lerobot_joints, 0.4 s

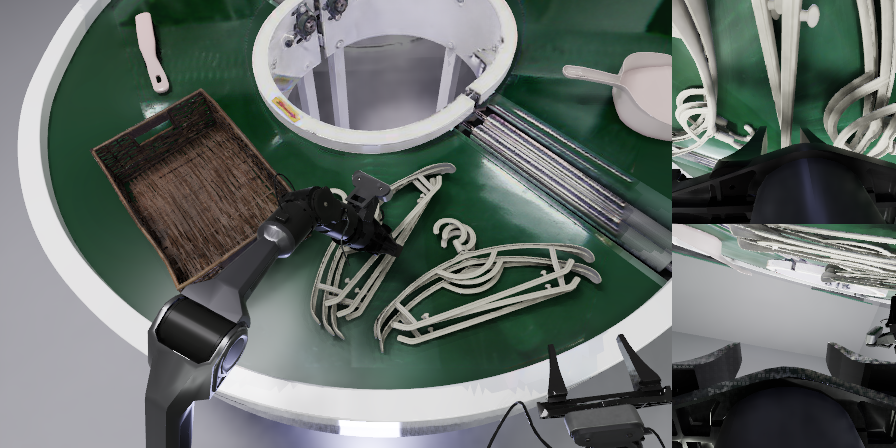R joints 7 0 3 -3 8 -10, 186 -288 164, 99 7 -8, -8 97 -24, 85. L joints -25 125 -97 -33 50 28, 411 -13 67, 24 -52 -82, 62 73 -28, 29. Camera 3 10 879, 48 7 -87, 1 -100 -7
{"right_j1.pos": 7.5, "right_j2.pos": 0.5, "right_j3.pos": 2.5, "right_j4.pos": -3.3, "right_j5.pos": 8.1, "right_j6.pos": -9.7, "right_grip.pos": 100, "left_j1.pos": -25.1, "left_j2.pos": 124.7, "left_j3.pos": -97.1, "left_j4.pos": -33.5, "left_j5.pos": 50.2, "left_j6.pos": 28.1, "left_grip.pos": 35}

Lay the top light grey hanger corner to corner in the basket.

{"right_j1.pos": 7.5, "right_j2.pos": 0.5, "right_j3.pos": 2.5, "right_j4.pos": -3.3, "right_j5.pos": 8.1, "right_j6.pos": -9.7, "right_grip.pos": 100, "left_j1.pos": -25.5, "left_j2.pos": 126.0, "left_j3.pos": -96.1, "left_j4.pos": -33.8, "left_j5.pos": 48.2, "left_j6.pos": 29.2, "left_grip.pos": 33}
